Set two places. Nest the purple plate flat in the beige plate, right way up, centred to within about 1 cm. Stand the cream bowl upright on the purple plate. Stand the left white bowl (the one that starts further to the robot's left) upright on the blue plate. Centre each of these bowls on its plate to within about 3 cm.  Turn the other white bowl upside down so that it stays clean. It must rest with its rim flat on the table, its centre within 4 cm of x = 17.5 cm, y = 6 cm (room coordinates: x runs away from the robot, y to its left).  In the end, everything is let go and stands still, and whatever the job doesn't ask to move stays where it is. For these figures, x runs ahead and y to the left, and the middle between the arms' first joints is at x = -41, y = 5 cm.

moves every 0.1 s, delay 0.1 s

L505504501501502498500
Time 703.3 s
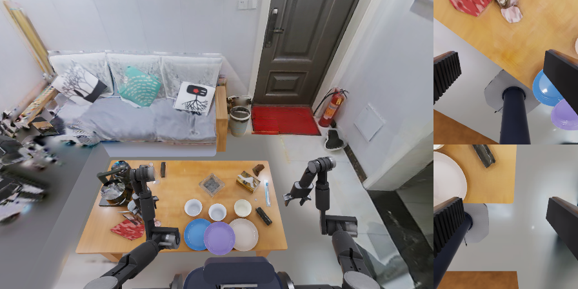C549 R612767376501600496600499503075e637745340 L412784373500600491576505565075e434758329

L510508499500503496500
L522516500501507493486
L532524500503510489486
L542533499504513485475
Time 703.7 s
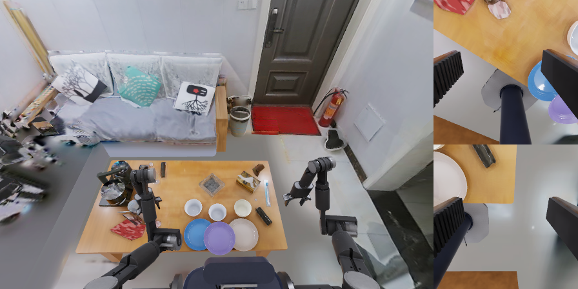C549 R612767376501600496600499503075e637745340 L418788375507600494581498559065e437760327

L548537500504515483487e505522475
L550539497504516483477e500524472
L547539493504516484487
L547539488503515484488
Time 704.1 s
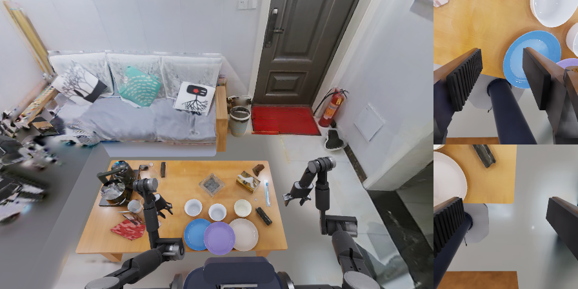C549 R612767376501600496600499503075e637745340 L439801377530595499589472537035e440768317

L548538486503515484500e495523469
L548537482504516484500e488524466
L543539477504516485500
L543538475503514485500
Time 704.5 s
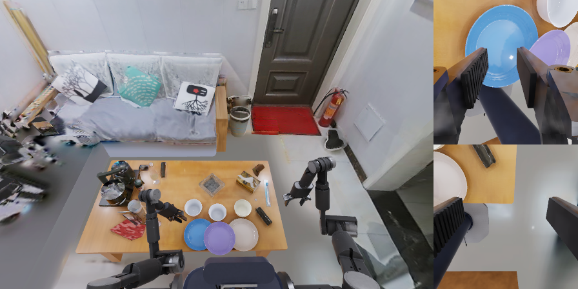C549 R612767376501600496600499503075e637745340 L460815374552586497585449512029e439776305

L543535475502514485500e485517472
L535529478501512488500e478514478
L522527481501509492500
L515518487501506495500
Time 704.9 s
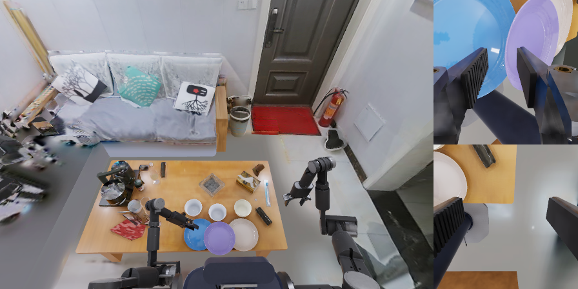C549 R612767376501600496600499503075e637745340 L477827367567574491574433493029e435781296

L510511490500504497500e480506493
L504506494e480505496
L495507494
L497503497
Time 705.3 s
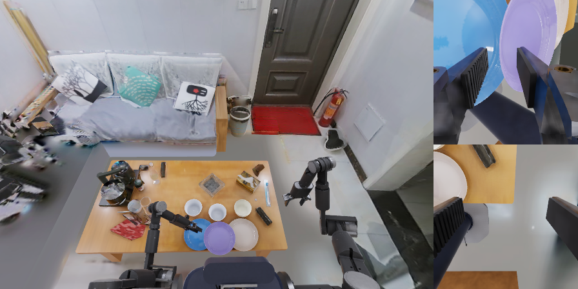C549 R612767376501600496600499503075e637745340 L482830365569571489570430488029e430783293

L498502497
L499502497
L500501498
hold
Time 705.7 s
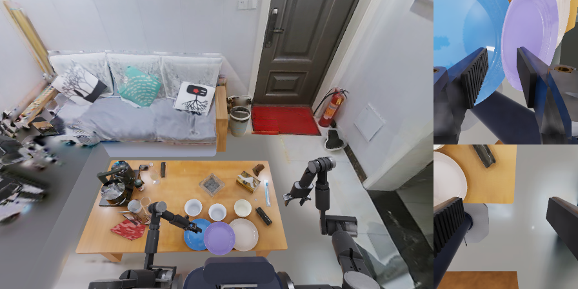C549 R612767376501600496600499503075e637745340 L481831364569571488570430488029e430783293

hold
L502502499
L504504499
L508510497e487503496
L512515495e484504494
L511520492
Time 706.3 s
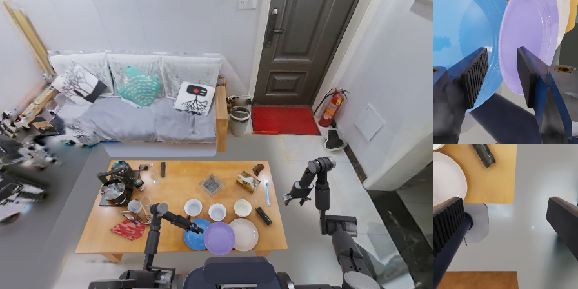C549 R612767376501600496600499503075e637745340 L484833364569571489570430488029e428784292

L514519494499500501500
L513514495e491502498
L512510496e485502499
L503510497
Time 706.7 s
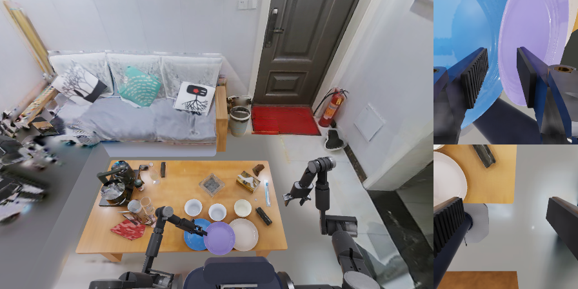C549 R612767376501600496600499503075e637745340 L490840362569571488570430489029e426785290

L502506498
L502502499499500500471
L501500499500500500471e493500501
L500500500500500500483e492500501
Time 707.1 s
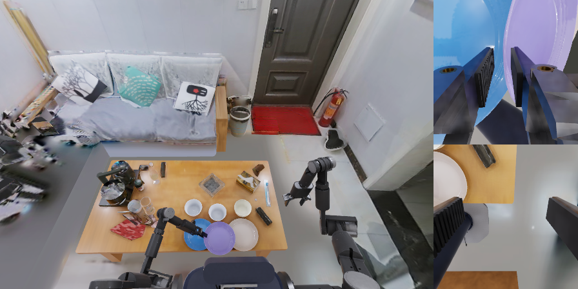C549 R612767376501600496600499503075e637745340 L491842361569571487571430489010e424785290

L498501500
hold
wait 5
L500491500
L501481500
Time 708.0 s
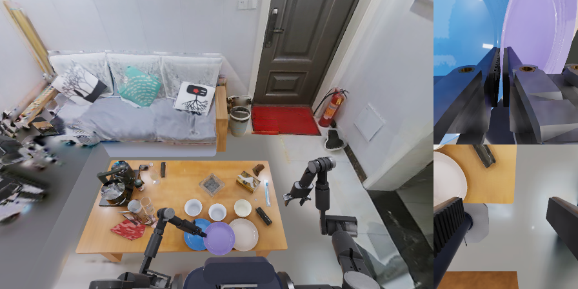C549 R612767376501600496600499503075e637745340 L491842361569571487571430490003e422785290

L519481503
L536485506501500501497e507497511
L553490507501501502497e514494516
L559497507502501503497
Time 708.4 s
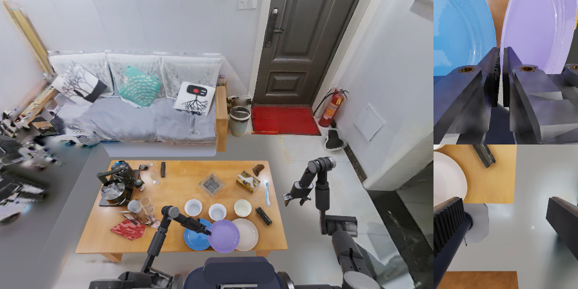C549 R612767376501600496600499503075e637745340 L500836363568573488572431491003e426784293

L564498508502501502497
L565498507501501501497e524487524
L545508508e508488524
L522520509
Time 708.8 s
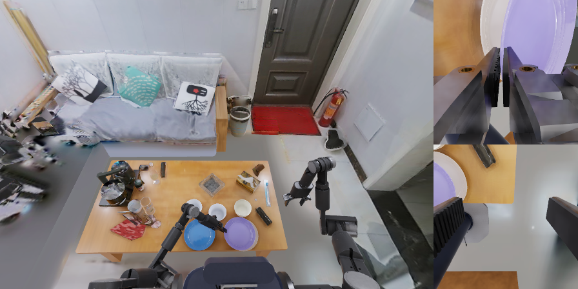C549 R612767376501600496600499503075e637745340 L525836366566574489574433489003e435780300

L507521507
L503517504e489495514
L501511503e483495514
L495509502
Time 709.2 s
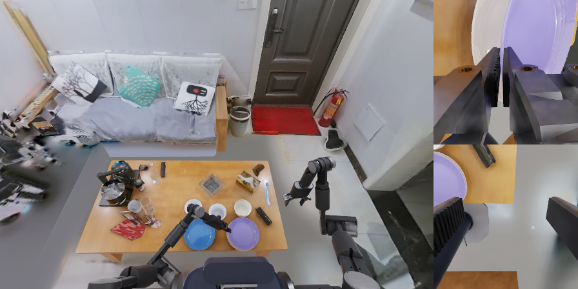C549 R612767376501600496600499503075e637745340 L530843369566574489573433489003e434778305

L497504501500500501514
L499501500500500501508e496498504
L500500500500500501506e496498504
hold
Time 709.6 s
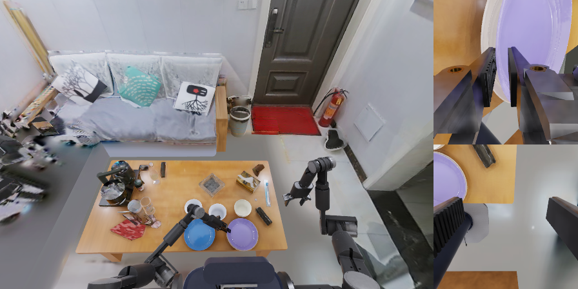C549 R612767376501600496600499503075e637745340 L529845369565575488574434489011e431777307

hold
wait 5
R497504502 L499499501
R494509504 L498498501
R487520509500500502495 L496495501
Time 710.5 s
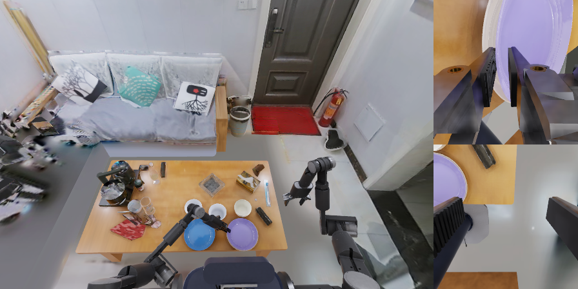C549 R611767377501600497600499503075e637746339 L529845369565576489575434489011e430777308

R481529513500500503495e501510492 L494492501e482497508
R474538516500500504490e499513491 L490488502e476496510
R473544519500500504493 L482486504
R470547519500500504490 L478477504501500500514
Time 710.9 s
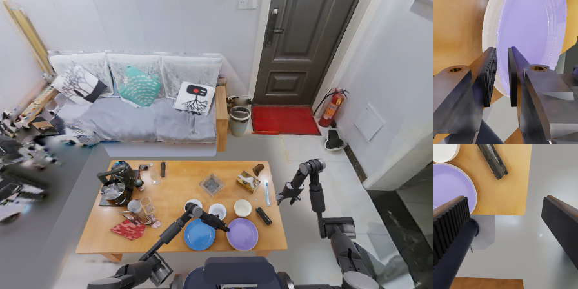C549 R603780384496600498600504503066e635750337 L526840370565575489574434489011e424776310

R468547518500500504494 L474470505501500500514
R468547518499500504491 L470462504500500500540
R468547519499500504494 L468456503500500500540
R468547519500500505490 L475466503501500500540
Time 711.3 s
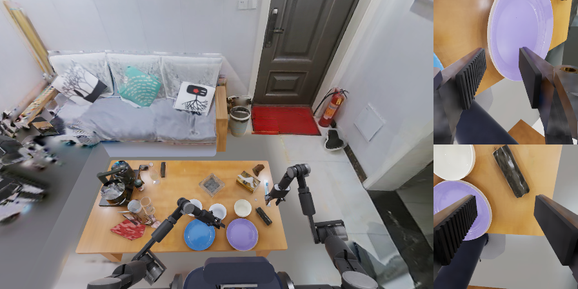C549 R590799394491600499600509502054e628756333 L515827370565575488574434489042e416776311

R467547519500500505494 L483478503501500500522
R469545517500500504490 L492490501501500500511
R470542517500500504494 L498497501
R475535513499500503493
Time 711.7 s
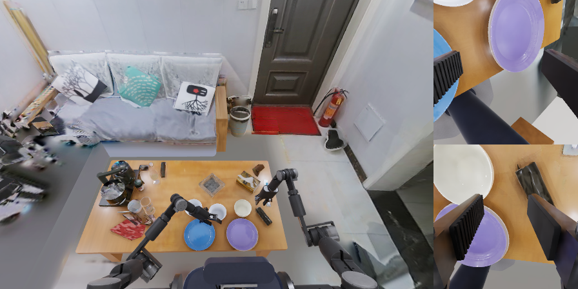C549 R577818403484599501599516502041e620759332 L509818371565575489574434488073e411774312

R479528510499500503500
R486517507
R491510504
R496504502
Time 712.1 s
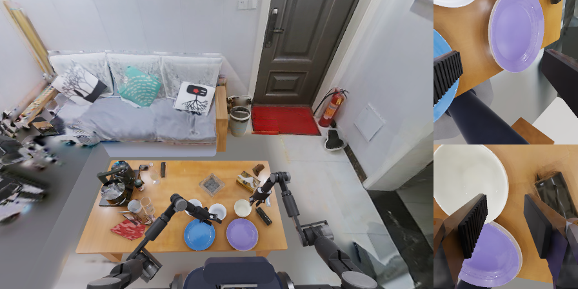C549 R570828406481598500598519502037e614760332 L509818371565575489574434488073e411774312

hold
hold
hold
R500503501
R499506501
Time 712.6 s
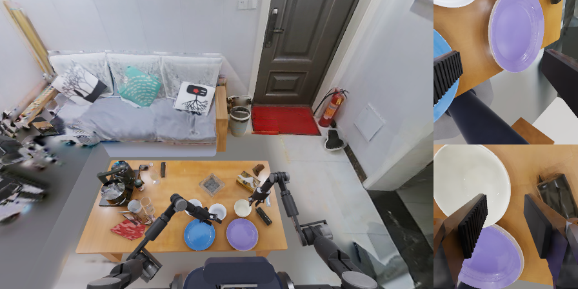C549 R569829406481598500598519502037e613759332 L509818371565575489574434488073e411774312

R498514500
R498520500
R497522501
R497524500
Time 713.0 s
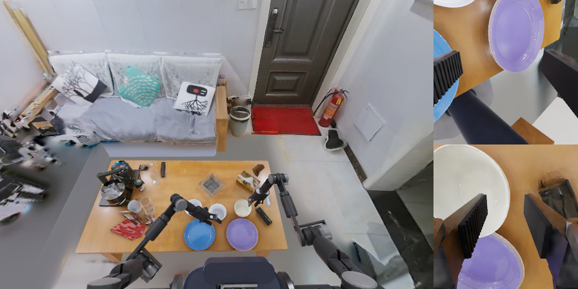C549 R569835408481598501598519502037e613760332 L509818371565575489574434488073e411774312

R497521499
R497517499
R498511499
R498506499
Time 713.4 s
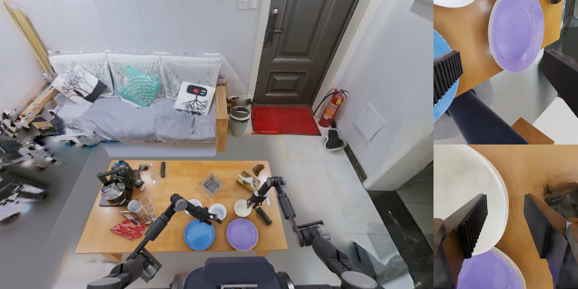C549 R568842408481598500598519502037e611760331 L509818371565575489574434488073e411774312

R499503499500500501463
R499501499500500501463
R500501500500500500476
hold
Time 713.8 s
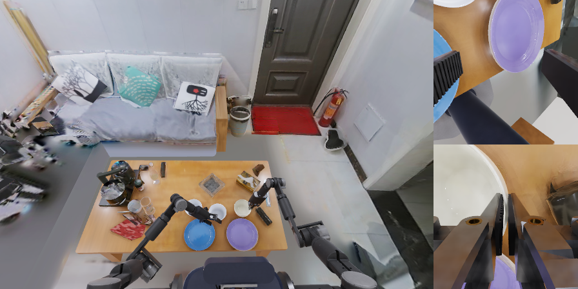C549 R567844407480598500598520502004e610760331 L509818371565575489574434488073e411774312

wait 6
R501495500
R500490500
R499479499
R500471498
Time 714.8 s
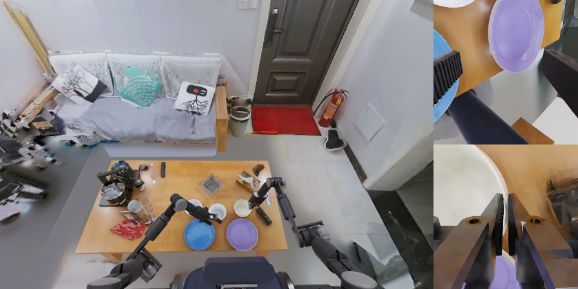C549 R567841407480598499598520502004e611761331 L509818371565575489574434488073e411774312

R498469488501496500497
R496470476501493500497
R494478461500489500497
R493484451500486500497
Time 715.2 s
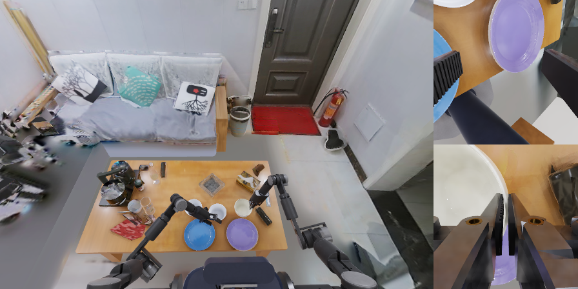C549 R566828399480598498598520509004e614763328 L509818371565575489574434488073e411774312

R493497446500486499497
R493506446501486499497
R493516453500488500497
R495522462500490500497
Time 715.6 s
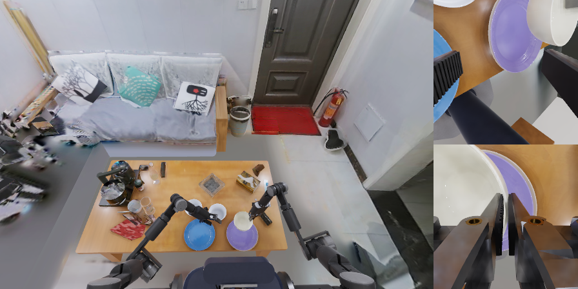C549 R563827378481598495594519529004e619771319 L509818371565575489574434488073e411774312

R498527478500495500497
R500529491
R500523496
R500517498
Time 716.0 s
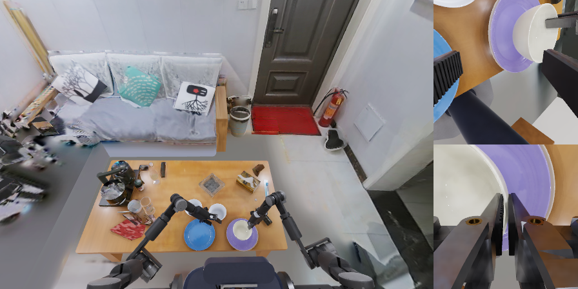C549 R562837371481598495592519535004e621775312 L509818371565575489574434488073e411774312

R500511499
R500506499
R500502500500499500523
R500501500500499500523
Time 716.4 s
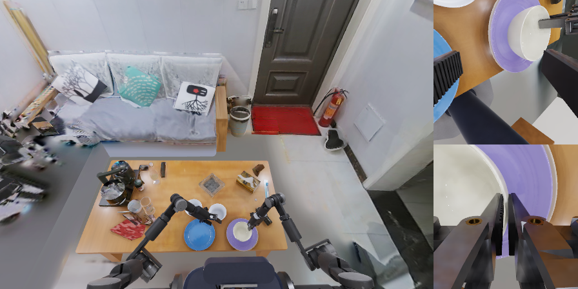C549 R562841371482598494592519535005e621776310 L509818371565575489574434488073e411774312

R500500500500500500519
hold
hold
hold
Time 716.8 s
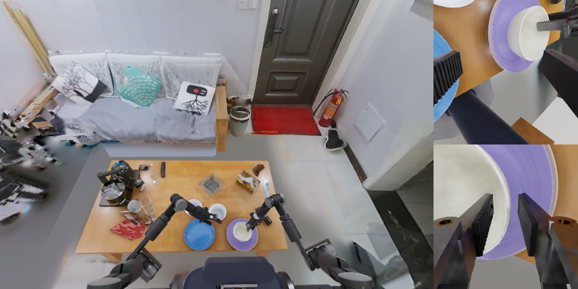C549 R562842371482598494592519535025e621776310 L509818371565575489574434488073e411774313

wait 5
R501497500 L495501503500499501500
R501493500 L491502506500499502500
R503484501 L480504513500498504496
R505477502 L471506520500496506500
R508468505 L461508527500494509489
